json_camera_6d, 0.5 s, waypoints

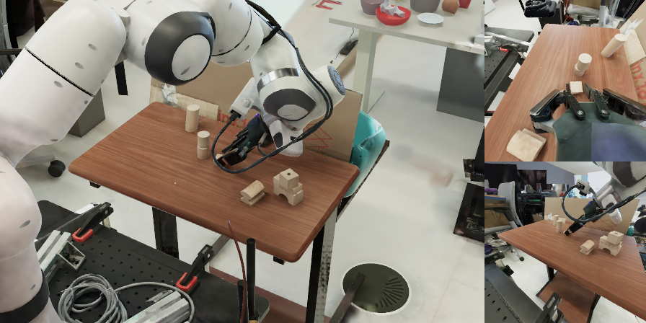R -42 -11 1456, -68 44 59, 32 -54 78, 41. Camera 876, 0 -80 -59
{"arm": {"position": [-0.042, -0.011, 1.456], "rotation": [-0.662, -0.713, -0.231, 0.315, -0.545, 0.777], "gripper": 0.041}}

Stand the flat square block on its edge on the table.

{"arm": {"position": [-0.040, -0.010, 1.456], "rotation": [-0.673, -0.700, -0.237, 0.310, -0.558, 0.770], "gripper": 0.000}}
